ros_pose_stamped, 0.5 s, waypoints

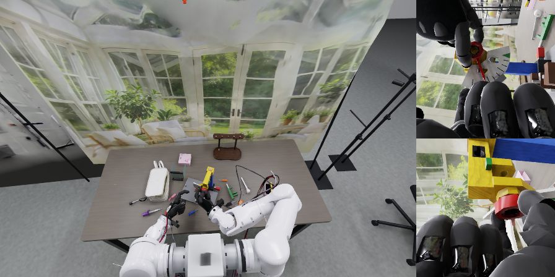R 378 2 222, 86 -14 -48, -33 -87 -35, 32, tips -21 -128 208, -8 -164 200, -10 -118 108, 4 -116 106, 15 -113 97. L 322 95 215, 6 -82 57, 90 -20 -38, 73, tips -47 115 200, -28 198 196, -8 128 111, 4 125 96, 20 119 86. Camera -103 -8 1268, 65 -3 -76, -5 -100 -1
right_pose: {position: {x: 0.3783, y: 0.0019, z: 0.2221}, orientation: {x: -0.826, y: 0.243, z: -0.504, w: 0.066}}
right_gripper: {position: 0.0325}
right_thumb: {thumb_x: -0.0213, thumb_y: -0.1276, thumb_z: 0.2076}
right_index: {index_x: -0.0083, index_y: -0.1644, index_z: 0.2004}
right_middle: {middle_x: -0.0098, middle_y: -0.1176, middle_z: 0.1080}
right_ring: {ring_x: 0.0042, ring_y: -0.1155, ring_z: 0.1065}
right_little: {little_x: 0.0152, little_y: -0.1127, little_z: 0.0966}
left_pose: {position: {x: 0.3221, y: 0.0952, z: 0.2148}, orientation: {x: 0.225, y: 0.405, z: -0.741, w: 0.487}}
left_gripper: {position: 0.0731}
left_thumb: {thumb_x: -0.0468, thumb_y: 0.1152, thumb_z: 0.1998}
left_index: {index_x: -0.0277, index_y: 0.1980, index_z: 0.1962}
left_middle: {middle_x: -0.0079, middle_y: 0.1284, middle_z: 0.1112}
left_ring: {ring_x: 0.0043, ring_y: 0.1249, ring_z: 0.0963}
left_little: {little_x: 0.0203, little_y: 0.1187, little_z: 0.0862}

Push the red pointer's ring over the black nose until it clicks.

right_pose: {position: {x: 0.3796, y: 0.0011, z: 0.2220}, orientation: {x: -0.826, y: 0.242, z: -0.505, w: 0.065}}
right_gripper: {position: 0.0413}
right_thumb: {thumb_x: -0.0214, thumb_y: -0.1277, thumb_z: 0.2076}
right_index: {index_x: -0.0084, index_y: -0.1646, index_z: 0.2005}
right_middle: {middle_x: -0.0097, middle_y: -0.1176, middle_z: 0.1081}
right_little: {little_x: 0.0151, little_y: -0.1128, little_z: 0.0964}
left_pose: {position: {x: 0.3221, y: 0.0951, z: 0.2150}, orientation: {x: 0.225, y: 0.406, z: -0.740, w: 0.487}}
left_gripper: {position: 0.0753}
left_thumb: {thumb_x: -0.0465, thumb_y: 0.1154, thumb_z: 0.1999}
left_index: {index_x: -0.0275, index_y: 0.1977, index_z: 0.1962}
left_middle: {middle_x: -0.0080, middle_y: 0.1285, middle_z: 0.1111}
